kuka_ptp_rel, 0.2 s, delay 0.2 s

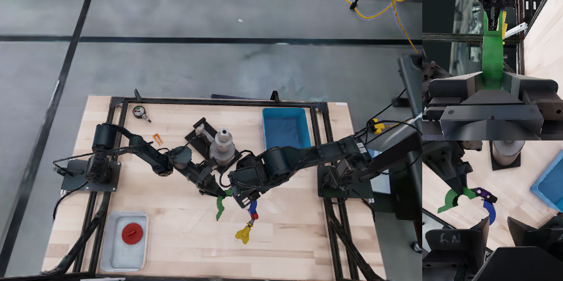R joints 17 108 111 -91 3 68, -85 -118 223, 5 6 -100, 62 -79 -1, 32. L joints 3 115 43 73 38 -91, -95 -13 158, -59 -81 0, -2 1 -100, 24. Camera -297 23 1031, 42 1 -91, 3 -100 1

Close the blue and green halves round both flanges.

R: PTP_REL {A1 -0.09, A2 -1.73, A3 -0.51, A4 0.00, A5 2.03, A6 -1.27}
R: GRIP(31.7)
L: GRIP(0.1)
